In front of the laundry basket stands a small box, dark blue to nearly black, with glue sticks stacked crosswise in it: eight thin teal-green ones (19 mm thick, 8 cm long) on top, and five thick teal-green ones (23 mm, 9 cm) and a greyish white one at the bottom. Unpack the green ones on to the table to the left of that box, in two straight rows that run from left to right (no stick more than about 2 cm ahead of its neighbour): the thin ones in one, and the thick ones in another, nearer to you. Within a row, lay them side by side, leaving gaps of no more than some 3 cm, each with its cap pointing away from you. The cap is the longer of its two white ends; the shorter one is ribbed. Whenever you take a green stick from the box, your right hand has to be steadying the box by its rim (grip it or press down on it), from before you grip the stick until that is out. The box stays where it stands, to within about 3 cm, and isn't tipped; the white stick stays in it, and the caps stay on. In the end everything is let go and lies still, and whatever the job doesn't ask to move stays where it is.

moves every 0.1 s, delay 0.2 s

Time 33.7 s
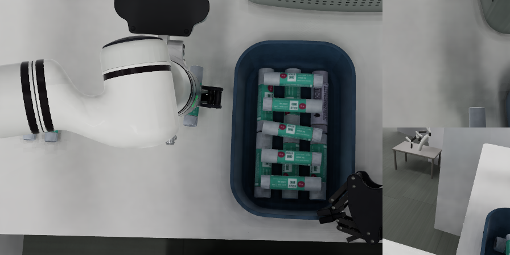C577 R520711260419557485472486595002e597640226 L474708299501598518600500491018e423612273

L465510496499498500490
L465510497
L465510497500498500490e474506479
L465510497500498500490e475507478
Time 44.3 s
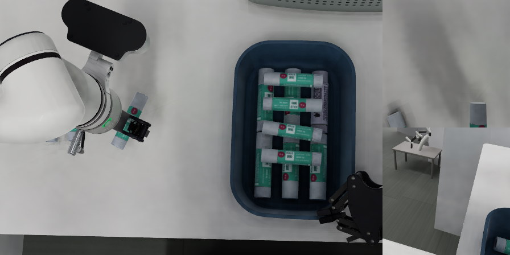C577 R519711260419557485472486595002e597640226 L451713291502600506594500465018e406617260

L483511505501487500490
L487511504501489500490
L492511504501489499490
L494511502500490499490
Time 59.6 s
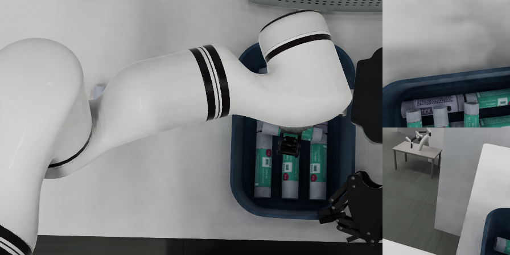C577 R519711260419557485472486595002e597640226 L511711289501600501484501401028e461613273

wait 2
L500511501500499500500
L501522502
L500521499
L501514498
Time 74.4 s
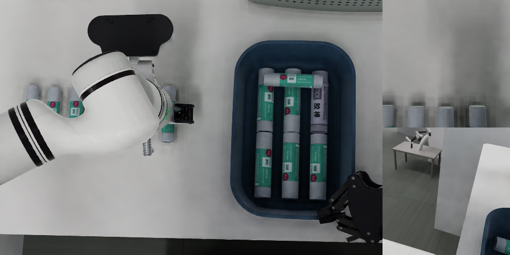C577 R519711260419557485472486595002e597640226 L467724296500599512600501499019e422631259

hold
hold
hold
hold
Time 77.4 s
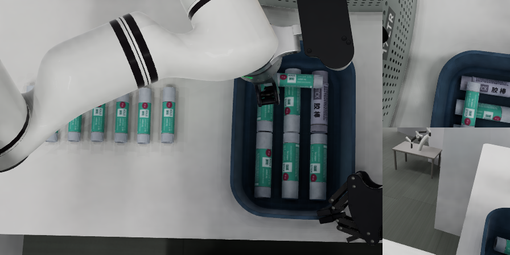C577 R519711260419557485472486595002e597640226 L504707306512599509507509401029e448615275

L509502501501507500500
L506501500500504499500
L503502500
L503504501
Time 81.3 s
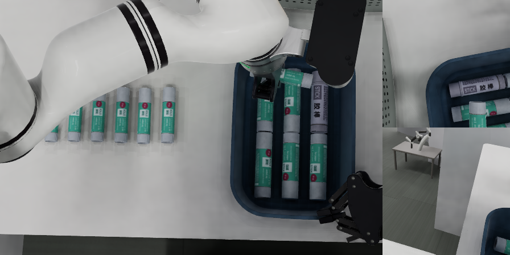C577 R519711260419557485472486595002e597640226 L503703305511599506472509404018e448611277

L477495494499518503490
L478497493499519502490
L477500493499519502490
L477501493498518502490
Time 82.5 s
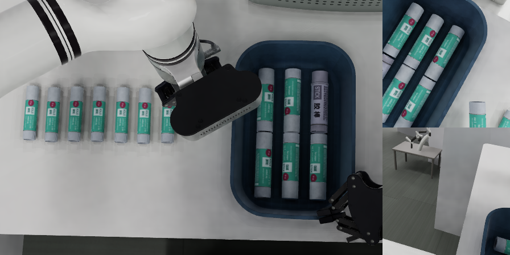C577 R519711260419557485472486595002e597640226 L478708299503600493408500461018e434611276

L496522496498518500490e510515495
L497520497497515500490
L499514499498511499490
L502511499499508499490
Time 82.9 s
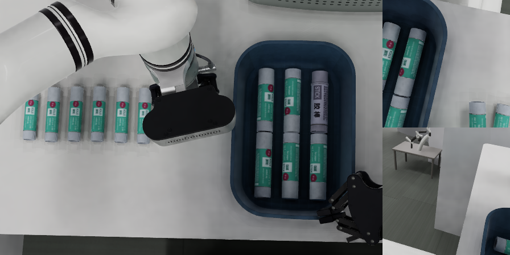C577 R519711260419557485472486595002e597640226 L475717298501599490401499487018e437615275

L501511499499508500490
L501509499499507500490
L502507499499505499490
L501505499499504500490
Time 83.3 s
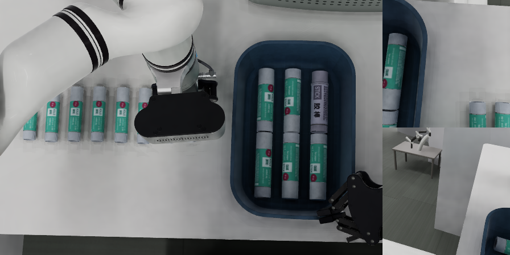C577 R519711260419557485472486595002e597640226 L475721298500599488400500499018e441618274

L501505500
L502505500
L501506500
L501504500
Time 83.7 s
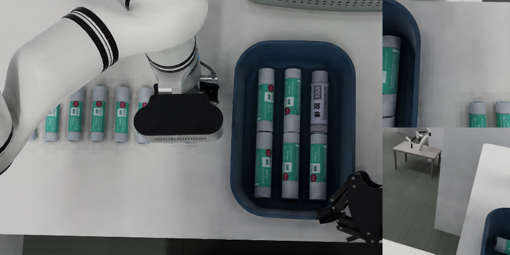C577 R519711260419557485472486595002e597640226 L475723298499599487400500501018e443618274

L501503499501500499514
L501502499501500499512
L499501500500500500510
hold
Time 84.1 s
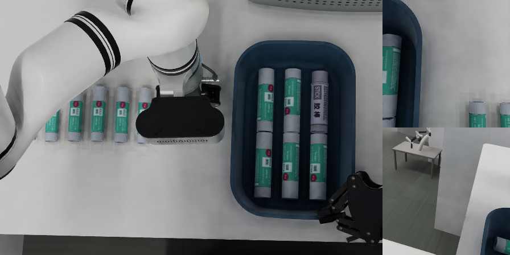C577 R519711260419557485472486595002e597640226 L476724297500599488400500501029e443619273

hold
hold
hold
hold
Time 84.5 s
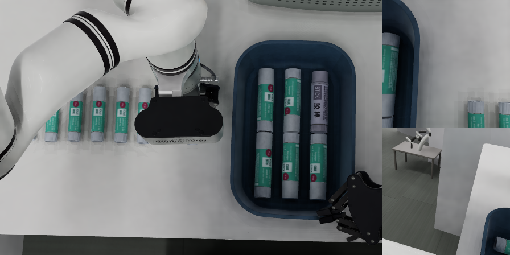C577 R519711260419557485472486595002e597640226 L476724298500599488400500501029e442618274

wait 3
L500485500
L500469500
L507458498
L514454494
L522464491502501500500
L523476490
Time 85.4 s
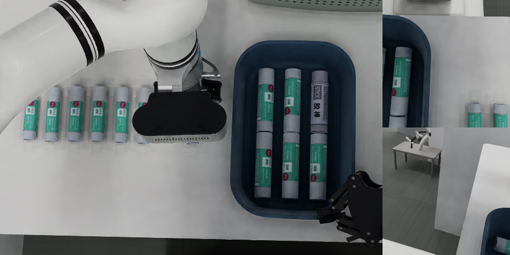C577 R519711260419557485472486595002e597640226 L479709295501599487400501501029e439613276

L526488487502502500500
L530494486503502500500
L530502485503501500500
L530507486503501500500
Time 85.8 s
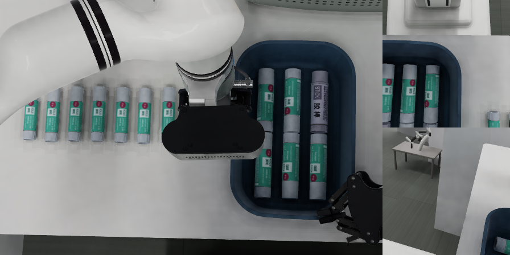C577 R519711260419557485472486595002e597640226 L492703289500600491400500501029e444610277

L528512486503501500500
L527514487503502500500e524513493
L516510492e515509495
L513509493
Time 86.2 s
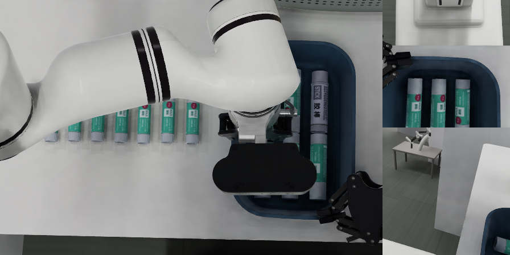C577 R519711260419557485472486595002e597640226 L501707284500600495400500502029e451612276

L513511495502500500500
L514510493
L509506496
L506506498
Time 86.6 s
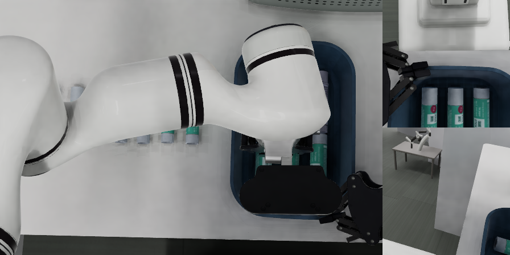C577 R519711260419557485472486595002e597640226 L507710280500600496400501503029e456615274

L506507498
L506507498e509496500
L505505499e508494501
L503502500
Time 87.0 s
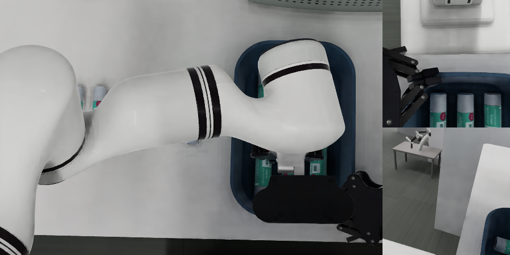C577 R519711260419557485472486595002e597640226 L510713279500600496400500503029e460615273

L502503500
L502505499
L502506500
L501505500
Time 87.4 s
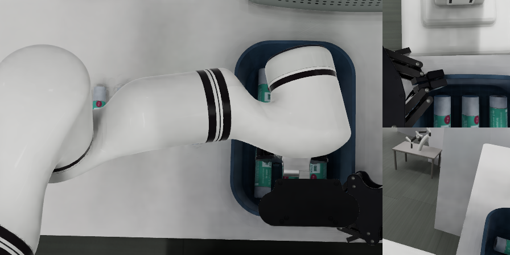C577 R519711260419557485472486595002e597640226 L510714278500600496400501503029e461615273

L501503501e504495501
Le503494502
L500499503
L499500502
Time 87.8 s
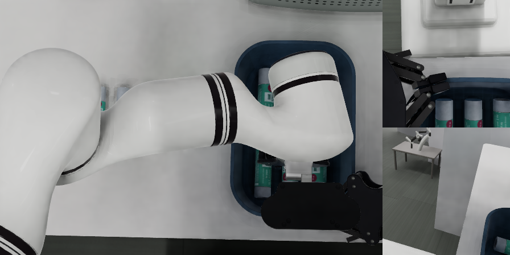C577 R519711260419557485472486595002e597640226 L511716278500600496400501503029e462615272

hold
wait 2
L500511500501499500500
L500521500
L500520499
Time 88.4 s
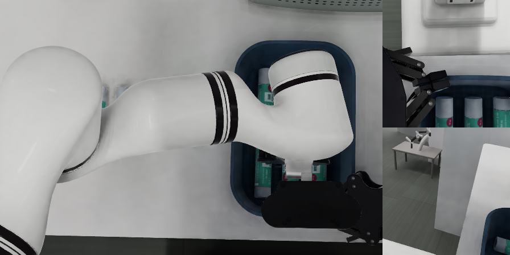C577 R519711260419557485472486595002e597640226 L511719279500600497400501502029e463615272

L500514499
L500507499500500500471
L500503499500500501471
L500501500500500500479
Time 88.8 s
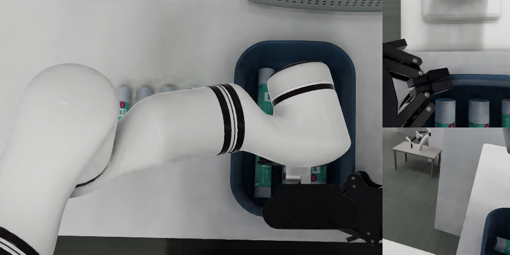C577 R519711260419557485472486595002e597640226 L511723279500600497400500502022e464618270

L500501500500500500479
L500501500500500500479
L500495500
L500489500
L500476501
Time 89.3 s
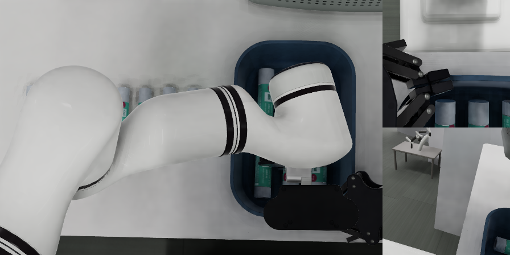C577 R519711260419557485472486595002e597640226 L511722278500600497400500502022e464616271

L500466501e494474514
L499478502e497480510
L498493503
hold
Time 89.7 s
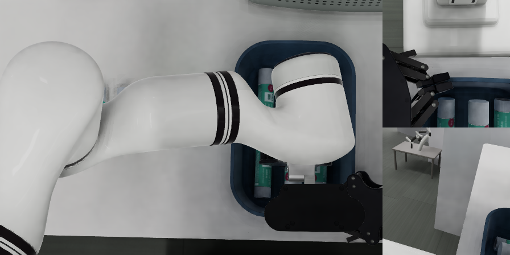C577 R519711260419557485472486595002e597640226 L511713279500600497400500502022e463612273

hold
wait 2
L489492498
L477485497
L475487500500493501490
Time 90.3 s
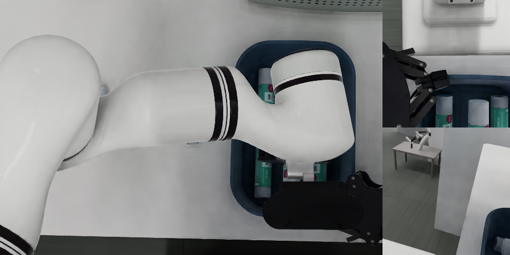C577 R519711260419557485472486595002e597640226 L509711277501600497400501502022e459609275

L481490501501486501490
L485492499501483501490
L484493499500482501490
L483493500500482500490
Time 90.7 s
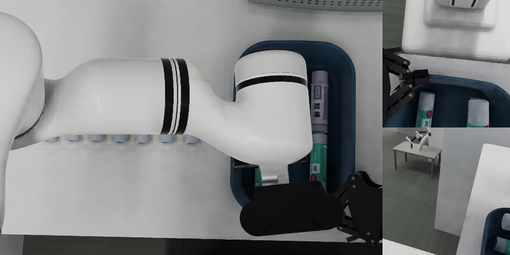C577 R519711260419557485472486595002e597640226 L502707277500600497401500485022e452607278

L483493500501481500490
L483495500501481501490
L484496499500481501490
L484496499500481500490
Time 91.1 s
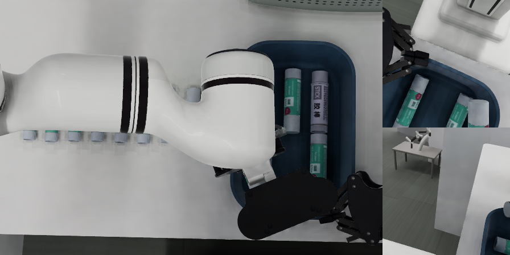C577 R519711260419557485472486595002e597640226 L495704277500600498410499457022e445605279

L483496499501481500490
L482498499501481501490e481507496
L483499499500481501490e481509495
L483500498500480500490
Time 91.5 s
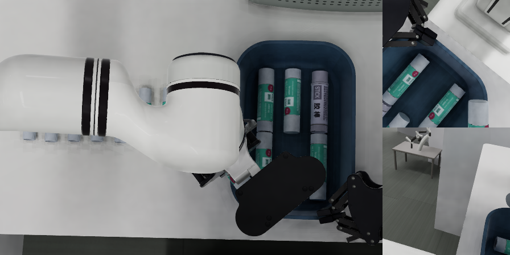C577 R519711260419557485472486595002e597640226 L488702276500600499428499430022e437606278

L483500499501481500490
L482501499501481500490
L483502499500481500490
L483503498500481500490
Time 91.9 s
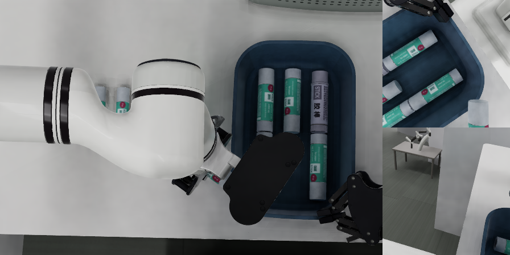C577 R519711260419557485472486595002e597640226 L482703275500600499448500414022e430608276

L483503498501480500490
L483504498500481501490
L483504499500481501490
L483505499501480500490e482512487
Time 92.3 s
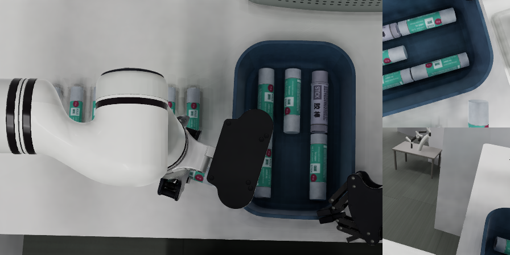C577 R519711260419557485472486595002e597640226 L474704274500600499479499402022e422611273

L483505498501481500490e482513486
L483506497500481500490
L484505498500481500490
L483505499500480500490
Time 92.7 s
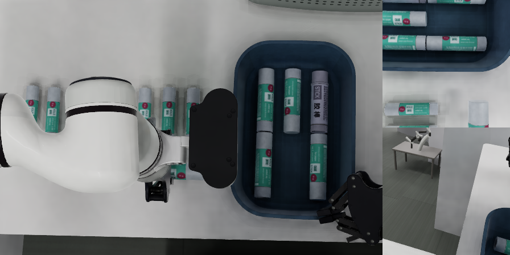C577 R519711260419557485472486595002e597640226 L467706274500600500508500400022e416614269

L483505499501480500490
L483505498501480500490
L484505497500481500490
L483505498500481500490
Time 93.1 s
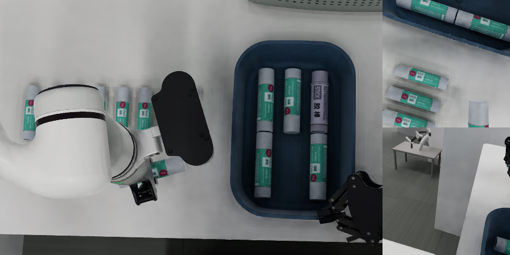C577 R519711260419557485472486595002e597640226 L462708273500600501534501406022e410616264

L483505498500481500490e486511480
L483505498501480500490e487512479
L484506497500480500490
L484506497500481499490
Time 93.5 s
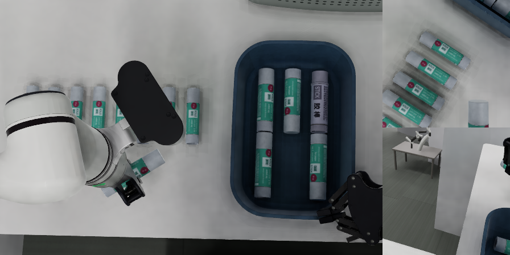C577 R519711260419557485472486595002e597640226 L455710273500600502559501420022e405619258

L483505499501480500490
L483506498500480500490
L484506498500481500490
L483507498501480500490
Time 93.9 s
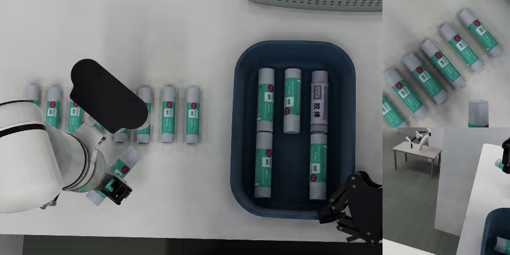C577 R519711260419557485472486595002e597640226 L448712272500600502582501443022e399621249

L484508498501480499490e493510477
L485509498500480499490e495511476
L485510497500480500490
L487511497500480500490
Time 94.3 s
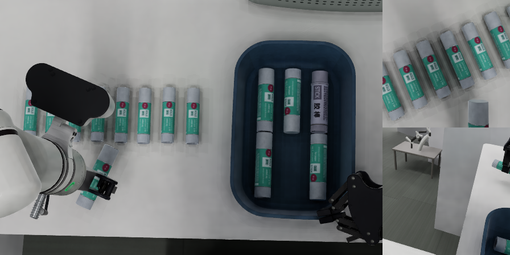C577 R519711260419557485472486595002e597640226 L441715271500600503595501469023e397624242

L489511497500482499490
L493508499500489499490
L496508499500492500490
L498508500501493500490
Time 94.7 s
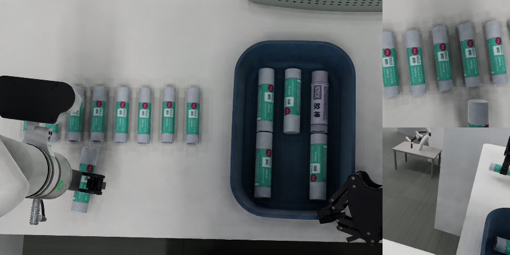C577 R519711260419557485472486595002e597640226 L437719271500600503599500490023e396627236

L497508499500494500490
L497507499500495500490
L499504500500497500490
L500504500
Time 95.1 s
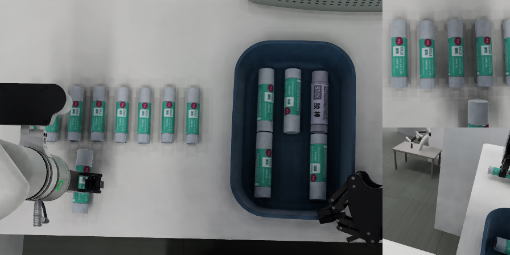C577 R519711260419557485472486595002e597640226 L437722270500600503600500498023e397628235

L499505500
L499506500
L500505499
L500503499500500500514
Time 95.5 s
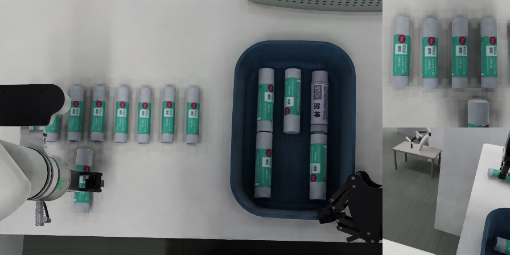C577 R519711260419557485472486595002e597640226 L436723271500600503600500499023e397629234

L500502500500500500508
L499502500500500500506
hold
hold
